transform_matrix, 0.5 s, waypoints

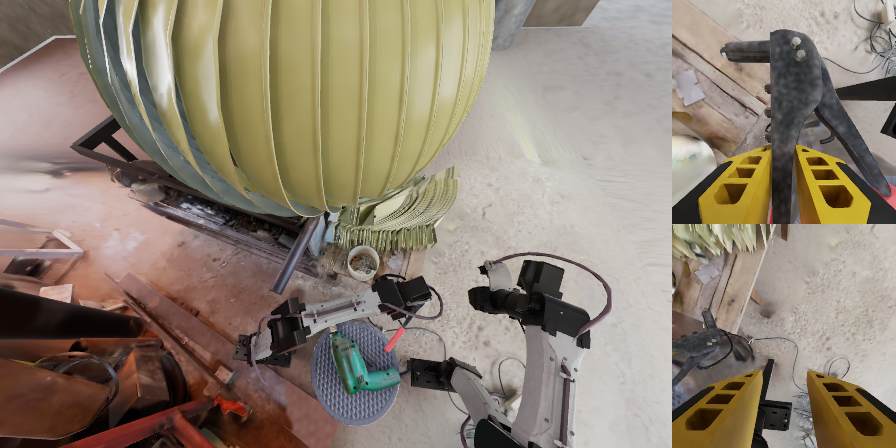R 224 -365 212, 34 2 -94, 13 -99 3, 37. L 201 -152 102, 14 -31 -94, -92 -38 -1, 16. Camera 53 5 887, 48 11 -87, 12 -99 -6
right matrix: 0.932 0.135 0.337 0.224 0.136 -0.990 0.018 -0.365 0.337 0.029 -0.941 0.212; gripper: 0.037
left matrix: 0.357 -0.923 0.141 0.201 -0.871 -0.384 -0.308 -0.152 0.339 -0.013 -0.941 0.102; gripper: 0.016

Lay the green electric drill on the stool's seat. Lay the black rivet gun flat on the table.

right matrix: 0.926 0.164 0.340 0.228 0.153 -0.987 0.058 -0.360 0.345 -0.002 -0.939 0.213
left matrix: 0.359 -0.916 0.180 0.301 -0.813 -0.402 -0.421 -0.201 0.458 0.005 -0.889 0.066; gripper: 0.000
